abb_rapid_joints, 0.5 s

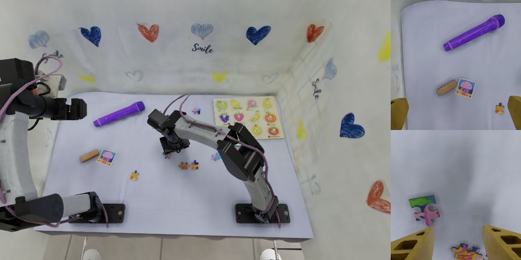R joints 54 120 93 -57 2 31, 251 26 48, 8 5 -100, 38 -92 -2, 44. L joints 12 76 97 -84 6 10, 268 352 308, 47 0 -89, 1 -100 1, 94. Camera -114 -46 907, 46 -1 -89, 0 -100 1
T_ROB_R: MoveAbsJ [54.1,120.3,92.5,-56.9,2.1,31.4], vmax, fine, tool0;
T_ROB_R: g_MoveTo 43.9;
T_ROB_L: MoveAbsJ [12.4,75.9,96.7,-83.7,5.8,10.3], vmax, fine, tool0;
T_ROB_L: g_MoveTo 94.4;

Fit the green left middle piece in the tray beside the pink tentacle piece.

T_ROB_R: MoveAbsJ [56.4,129.5,106.4,-66.2,0.7,28.7], vmax, fine, tool0;
T_ROB_R: g_MoveTo 44.3;
